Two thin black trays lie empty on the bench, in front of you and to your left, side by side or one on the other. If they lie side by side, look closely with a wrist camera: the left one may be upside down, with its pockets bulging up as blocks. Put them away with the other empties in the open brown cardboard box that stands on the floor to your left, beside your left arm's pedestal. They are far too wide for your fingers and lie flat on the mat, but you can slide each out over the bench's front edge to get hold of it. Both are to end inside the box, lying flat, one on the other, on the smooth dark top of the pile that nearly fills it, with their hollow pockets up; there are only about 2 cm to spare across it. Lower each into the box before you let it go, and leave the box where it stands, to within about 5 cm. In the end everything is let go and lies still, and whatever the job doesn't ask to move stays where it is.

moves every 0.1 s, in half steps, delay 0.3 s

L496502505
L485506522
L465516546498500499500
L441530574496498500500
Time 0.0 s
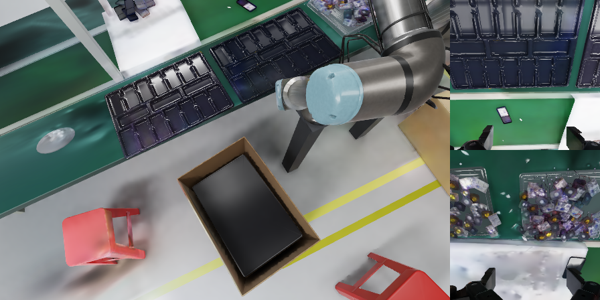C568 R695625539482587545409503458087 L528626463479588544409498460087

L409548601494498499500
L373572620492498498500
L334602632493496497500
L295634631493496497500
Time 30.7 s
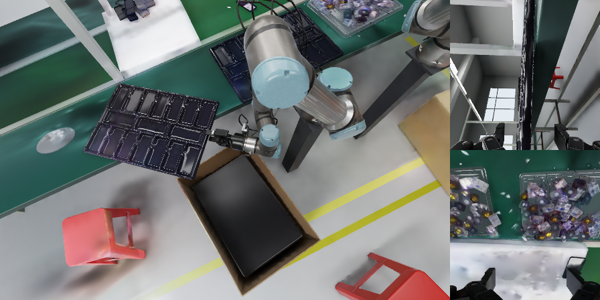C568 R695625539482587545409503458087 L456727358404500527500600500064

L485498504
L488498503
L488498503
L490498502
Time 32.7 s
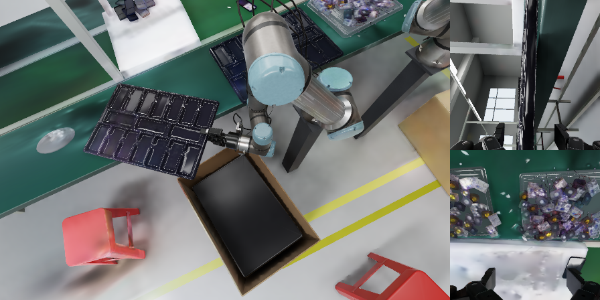C568 R695625539482587545409503458087 L449727360404500527500600500064

L500498500499500502460
L500498500499500502460
hold
L502500501500500500460
L502502501501500498468
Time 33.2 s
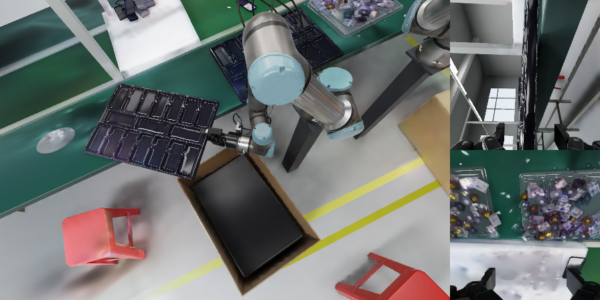C568 R695625539482587545409503458087 L449726360404500527500600500056

L502504501501500498476
L502502501501500498476
L502502501501500498486
L502502501500500500486
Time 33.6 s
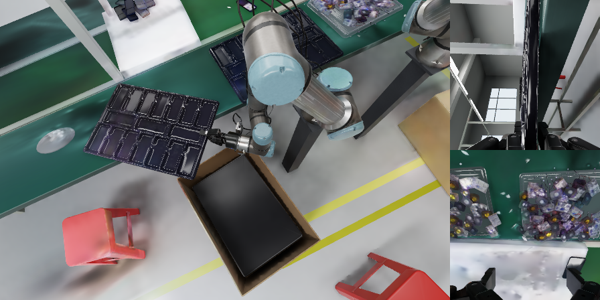C568 R695625539482587545409503458087 L449726360404499527499600500019

L500500500500500500486
hold
hold
hold
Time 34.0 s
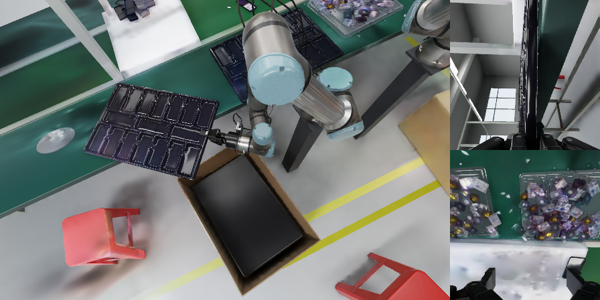C568 R695625539482587545409503458087 L449726360404500527500600500014

hold
L501488498
L503476499
L505464498
L505462498
L513464495
L521466492
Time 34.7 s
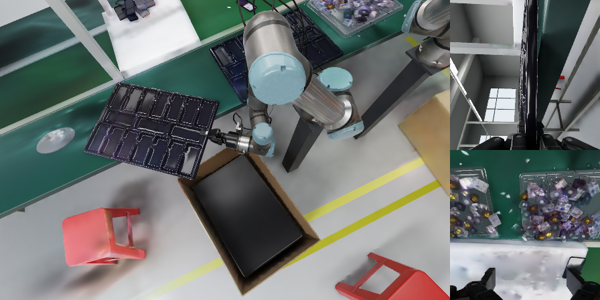C568 R695625539482587545409503458087 L450726360404500527500600500014

L528468491
L534468489
L535468487
L536468488
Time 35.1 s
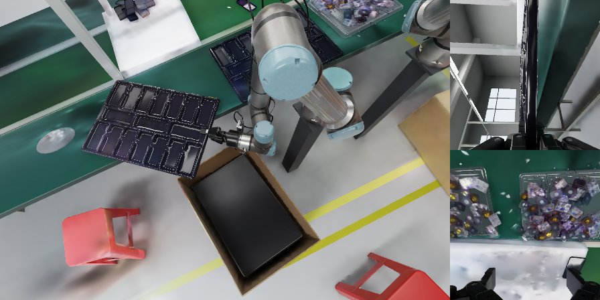C568 R695625539482587545409503458087 L451721360404500527500600500014

L536468488
L538468489
L539468487
L536470488
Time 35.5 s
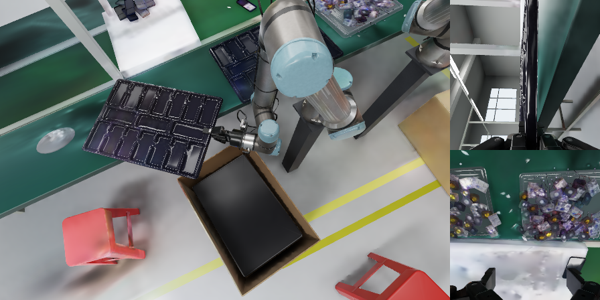C568 R695625539482587545409503458087 L455718359404500527500600500014

L528476491
L519484493
L511490496
L506494496
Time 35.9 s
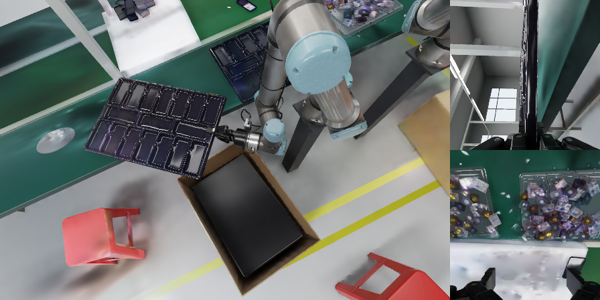C568 R695625539482587545409503458087 L460714357404500527500600500014

L504496497
hold
hold
hold
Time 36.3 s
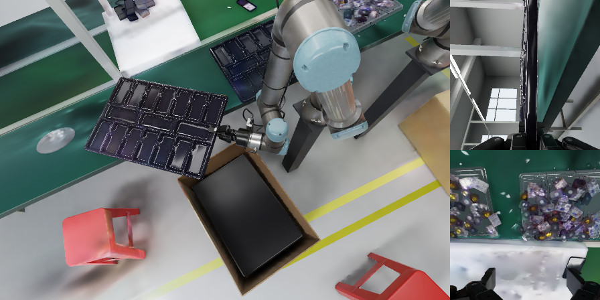C568 R695625539482587545409503458087 L461713357404500527500600500014

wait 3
L496502500
L486504496500502500490
L472506489500504500490
L454510481500508500490
L436514468500512500490
L423516453500516500490
L412518434500518500490
L405520416500522500490
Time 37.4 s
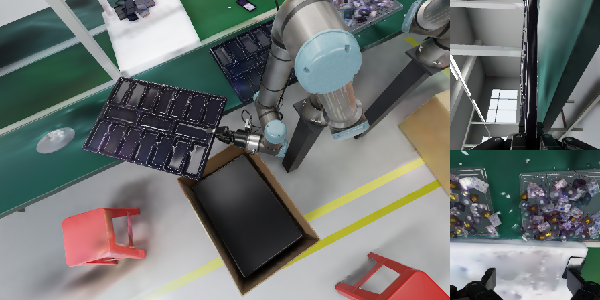C568 R695625539482587545409503458087 L459713355404500528500600500014

L406520394500524500490
L413520371500526500490
L424518345500528500490
L444516322500530500490
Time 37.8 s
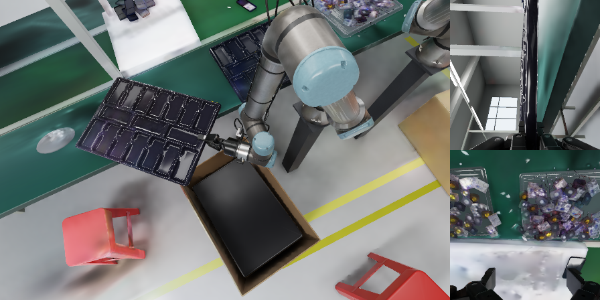C568 R695625539482587545409503458087 L448715349406499535499600500014

L468514300500532500490
L499510281498534499490
L532508267498534499490
L569504258499534497490
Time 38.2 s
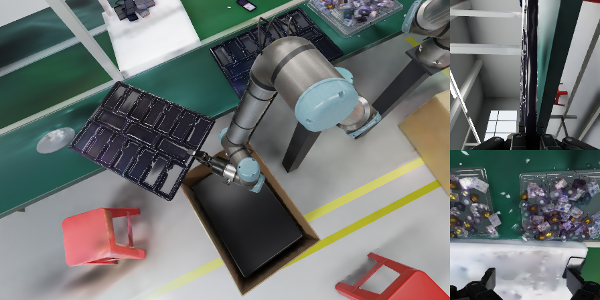C568 R695625539482587545409503458087 L439717331411499546499600500014

L606500254499534497490
L594500312501526498490
L622496314500526500490
L649494318498526499490
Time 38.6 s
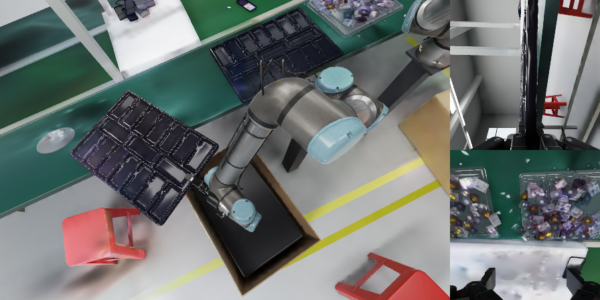C568 R695625539482587545409503458087 L440717304418500558499600499014

L685492313498528499490
L655494354498524499490
L677494358499524497490
L696492364499524497490
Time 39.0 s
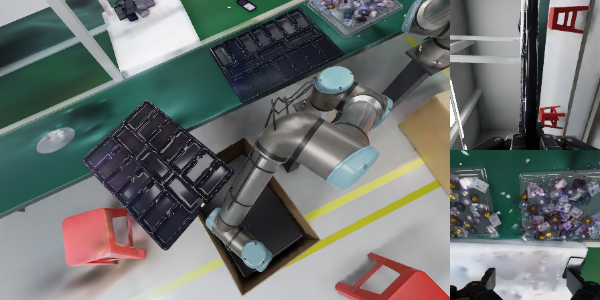C568 R695625539482587545409503458087 L454717280426500567500600499014

L721490367499524497490
L681492397501520498490
L691492408501520498490
L692492420501518498490
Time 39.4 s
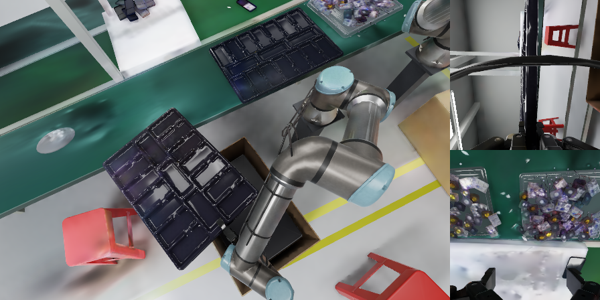C568 R695625539482587545409503458087 L475715262433501574500600498014

L700490426501518498490
L698490436499518497490
L681492448499516497490
L650494462501514498490
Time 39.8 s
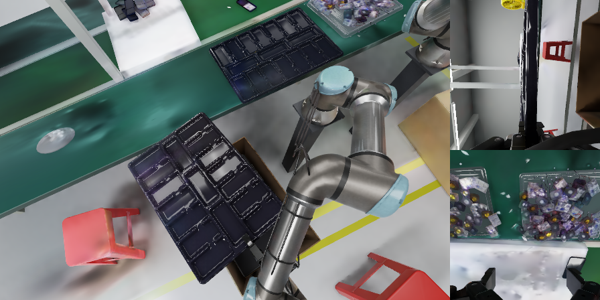C568 R695625539482587545409503458087 L499714250440502580501600498014

L611496475501510498490
L571498485501506498490
L541500493
L521502497
